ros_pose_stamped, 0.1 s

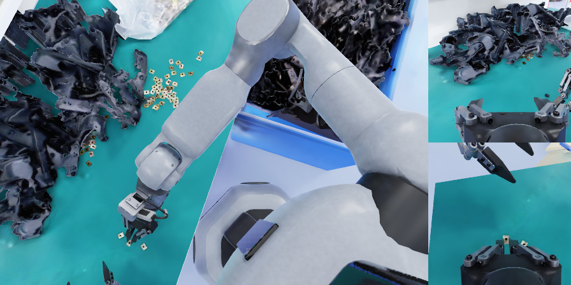R 283 226 44, -12 69 -72, 98 17 0, 10. L 294 324 133, 77 -23 -59, -27 -96 2, 90. Camera 182 10 906, 14 -15 -98, -72 -69 0
right_pose: {position: {x: 0.2835, y: 0.2259, z: 0.0441}, orientation: {x: -0.596, y: -0.710, z: -0.241, w: 0.288}}
right_gripper: {position: 0.0096}
left_pose: {position: {x: 0.2942, y: 0.3240, z: 0.1325}, orientation: {x: 0.884, y: -0.119, z: 0.446, w: 0.070}}
left_gripper: {position: 0.0898}

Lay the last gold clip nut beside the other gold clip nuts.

right_pose: {position: {x: 0.2841, y: 0.2272, z: 0.0321}, orientation: {x: -0.595, y: -0.710, z: -0.241, w: 0.288}}
right_gripper: {position: 0.0000}
